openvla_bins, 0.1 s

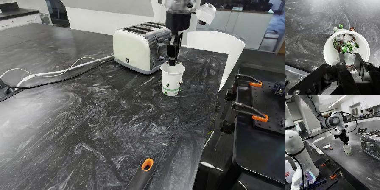R 110 -122 588, 1 80 61, -37 57 -74, 23. Camera 385, 0 -81 -59

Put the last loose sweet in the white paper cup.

128 131 131 128 128 128 1
